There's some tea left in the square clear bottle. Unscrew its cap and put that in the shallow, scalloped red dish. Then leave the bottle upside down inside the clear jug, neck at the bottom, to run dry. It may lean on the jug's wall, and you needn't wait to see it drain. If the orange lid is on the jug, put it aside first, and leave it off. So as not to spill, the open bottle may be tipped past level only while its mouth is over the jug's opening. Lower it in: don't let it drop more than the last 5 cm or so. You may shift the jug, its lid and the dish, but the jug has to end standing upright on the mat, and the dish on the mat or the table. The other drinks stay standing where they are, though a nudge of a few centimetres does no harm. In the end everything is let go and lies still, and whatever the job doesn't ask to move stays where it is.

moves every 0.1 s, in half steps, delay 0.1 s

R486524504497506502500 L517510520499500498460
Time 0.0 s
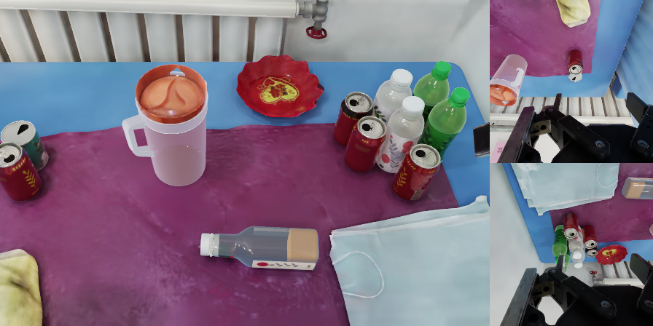C555 R585620338498589546400500496088e580574189 L404618332497588547400500493087e429574184

R471548507494512506500 L536518541496500498460
R465558508490520511500 L553528561492500495460
R460558511488524515500 L567534576488502493466
R461552513486528516500 L573534584484502489481
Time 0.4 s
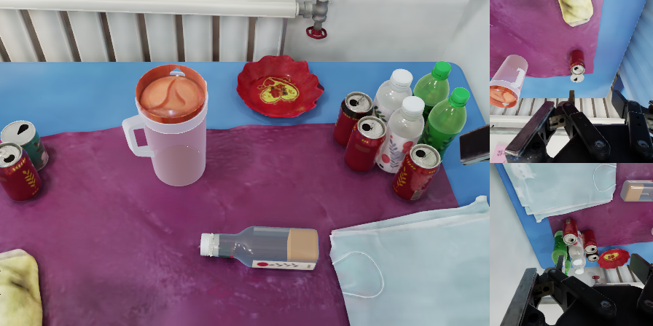C555 R582626338498591542400497501088e579572190 L407621335497589545400500493050e428571188

R473532513491520513500 L555518567489500490491
R475530513491522513500 L554512570486500490500
R475530513491524515500 L556512573486500490500
R474532515489528516500 L565514579485500488500
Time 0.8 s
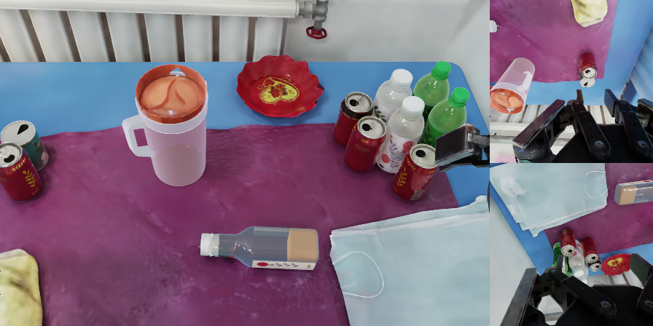C555 R578632339497593537401492512088e578568195 L415627344500592539400502494036e425561199

R480524513491522513500 L554510565488500489500
R481526515490524511500 L557514570488500489500
R481528515490526514500 L561516573487500487500
R476530515488530515500 L568518580485500488500
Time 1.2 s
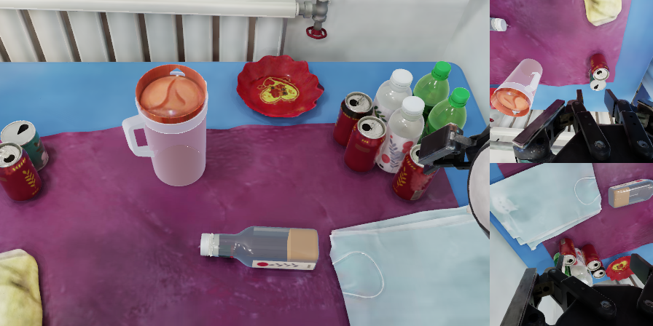C555 R575637339495595532404487523088e578565199 L422630352504595532400506495036e424554212

R484522515490524511500 L557512566489500490500
R482522516489524512500 L559514569486500490500
R480522517490526514500 L561516573485500488500
R477526520488528515500 L569518577484500486500
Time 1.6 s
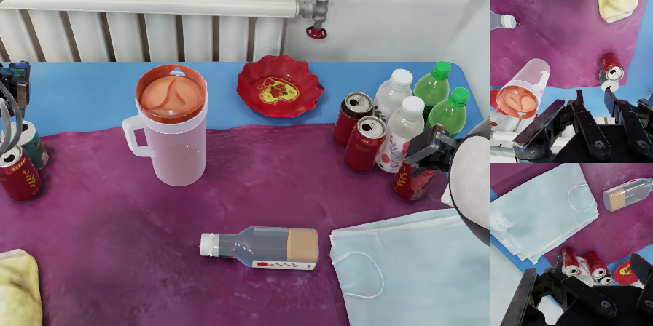C555 R572642339493596526408483535088e577562203 L429634360507596527400509496036e423550225

R483518518491522513500 L556514561486498490500
R481522519489524512500 L558516565484498489500
R480524520488526515500 L562516567484498489500
R475528521486530516500 L568518573482500487500
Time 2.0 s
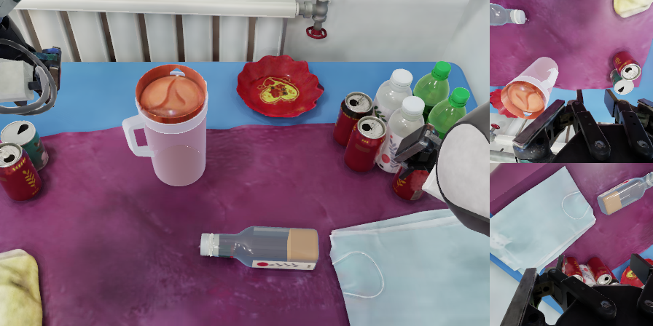C555 R570647340489597522413480545088e576559208 L436638369511597520401512495036e424548239

R481520519490524511500 L558512560485500488500
R481522519490524511500 L560516564484500489500
R479524518490526514500 L562518567484500489500
R475528521488530515500 L569518574482500487500
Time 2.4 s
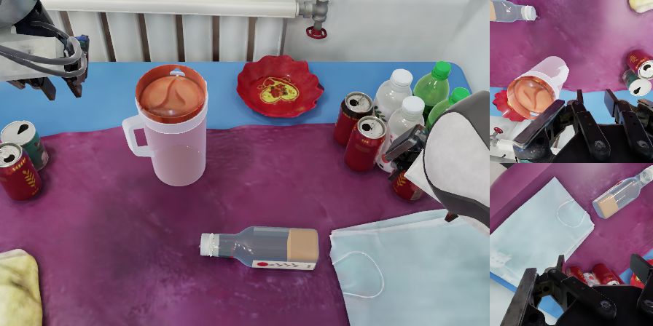C555 R567651340486598517420479556088e576556214 L443642377515598514401515495036e425548252

R481520519490524511500 L558512560486498490500
R480522520489524512500 L560518564486498490500
R477526520488526515500 L561520565486498490500
R474530522486530516500 L569522570485500488500
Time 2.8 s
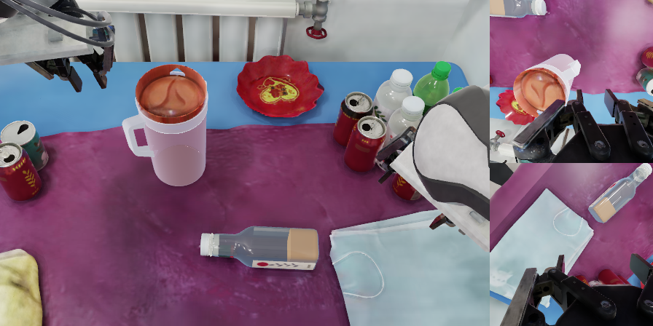C555 R564656341482597513428478566088e576553219 L451646385518598507402518495036e427551265

R469540522483536518500 L565532568487498491500
R463548524480540520500 L560542564491498494500
R460554526479544523500 L544530546494498494500
R458558527477544524500 L531514530497498495500
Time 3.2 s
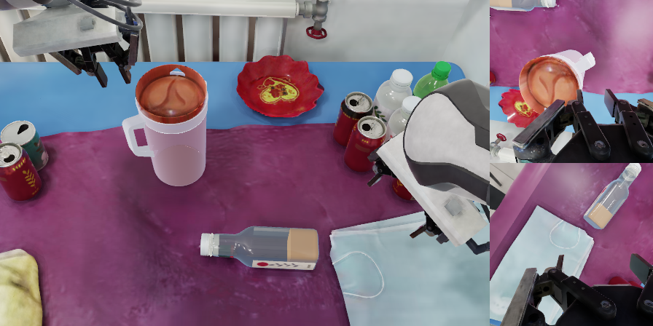C555 R560662341475596508443478579088e575551227 L458652393520598502402520495036e429554276

R456560528476544522500 L519496519500498496500
R453560527476544522500 L515484512500496496500
R451558527476546522500 L513482509500496496500
R452558526477546524500 L513484506500496496500
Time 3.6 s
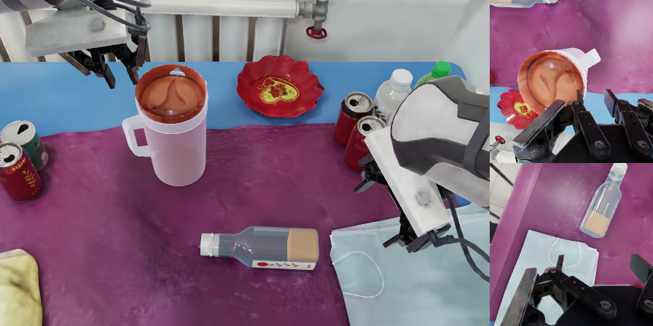C555 R555672343465594503464483592088e576548239 L459654395520598501402520495036e429556280

R454558525477546524500 L512488504
R455558526477546524500 L512488504
R458560527478542521500 L512488504
R461556528480536517500 L512488504
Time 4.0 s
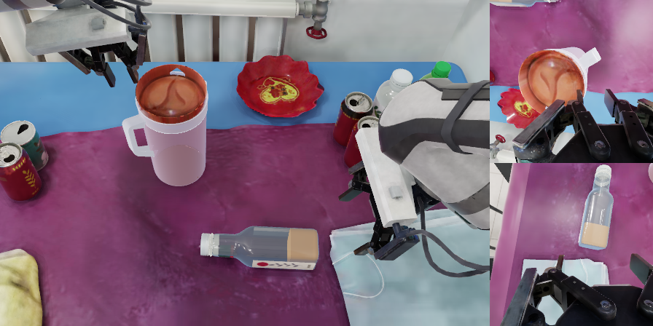C555 R548681344454589501486491599088e575548251 L459654396520598502402520495036e429556280

R464552525485530514500 L512488504
R470540524488522510500 L512488504
R475532521493516507500 L511490502
R480524520498510504500 L507494500
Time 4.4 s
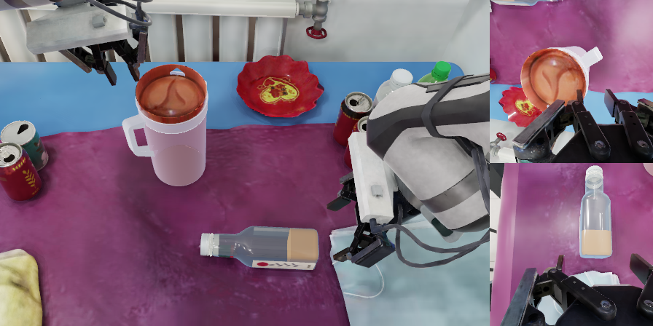C555 R544689345448586500499500600088e575549262 L460653396521598502403521494036e429556280

R481518519499508503500 L504498500
R482516516
R482514516
R484516515
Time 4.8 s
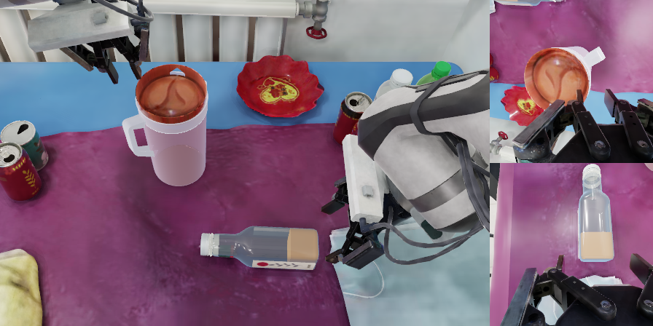C555 R542692346448585500502502600088e574550267 L461652396522598502403522493036e429556280

R484516515
R485514514
R488510515
R490506514
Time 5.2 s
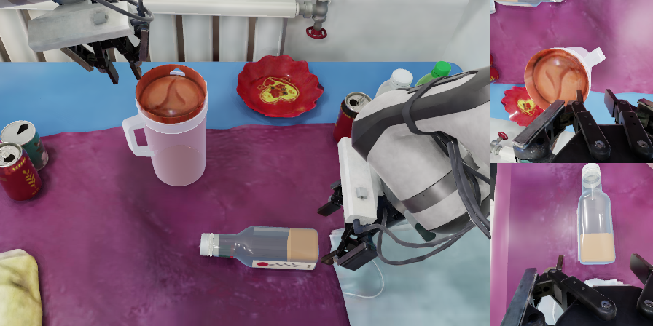C555 R540694346447585500503502600088e574550269 L461652396522598502403522493036e429556280

R493502514
R491500513
R491500513
R491500513
R491500513
R491500513
R491500513
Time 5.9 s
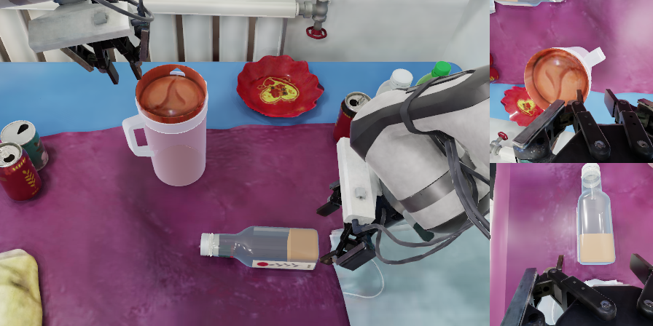C555 R540694346447585500503502600088e574550270 L461653396522598501403522493036e429556281

R494502509
R496502505
R499502503
hold
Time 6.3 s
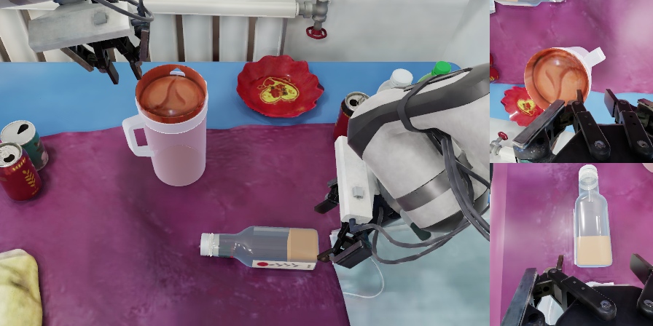C555 R539695347447585501503501600088e573551270 L461653396522598501403522493036e429557281

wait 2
L506518498
L511532498500496500500
L511536498
L509540499
L508536497
